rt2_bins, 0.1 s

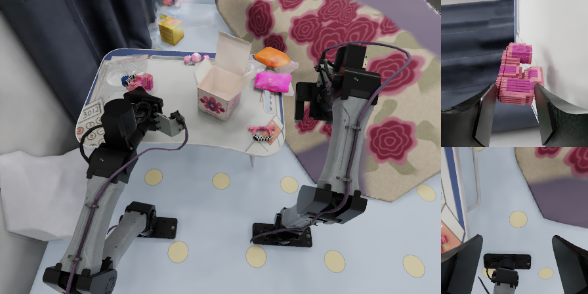R 277 -269 37, 48 2 -88, 1 -100 -2, 87. L 291 222 76, 95 -15 -26, -26 1 -97, 47. Camera -171 -14 638, 49 1 -87, 5 -100 2

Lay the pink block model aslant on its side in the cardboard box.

0 128 128 128 128 128 128 0 128 128 135 128 128 128 248
